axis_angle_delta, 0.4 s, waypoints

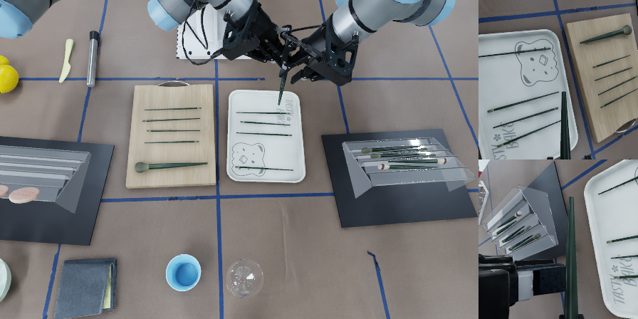R 325 164 216, 19 67 -72, -19 -69 -69, 14. L 380 165 234, -11 -42 -90, -25 -86 44, 32. Camera 847 -13 808, -40 8 -91, 6 100 6

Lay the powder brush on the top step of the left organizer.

right position: 0.2 0.1 0.1; rotation: 0.56 -0.83 -0.07 0.1; gripper: 0.0
left position: -0.6 -0.6 -1.7
